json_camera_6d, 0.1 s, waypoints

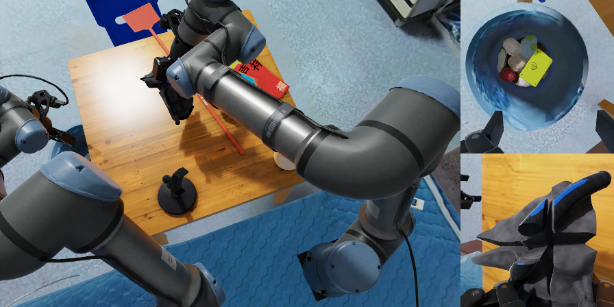R -168 -191 926, -45 51 73, 77 -20 61, 58. L -549 -40 1095, 10 31 95, 94 27 -19, 88. Camera 1046, 0 -35 -94
{"right": {"position": [-0.168, -0.191, 0.926], "rotation": [-0.457, -0.836, 0.304, 0.767, -0.197, 0.611], "gripper": 0.058}, "left": {"position": [-0.549, -0.040, 1.095], "rotation": [0.313, -0.912, 0.264, 0.944, 0.269, -0.190], "gripper": 0.088}}

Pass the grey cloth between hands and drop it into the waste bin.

{"right": {"position": [-0.168, -0.191, 0.926], "rotation": [-0.455, -0.835, 0.310, 0.771, -0.195, 0.607], "gripper": 0.023}, "left": {"position": [-0.523, -0.030, 0.991], "rotation": [-0.062, -0.981, 0.185, 0.956, -0.112, -0.271], "gripper": 0.088}}
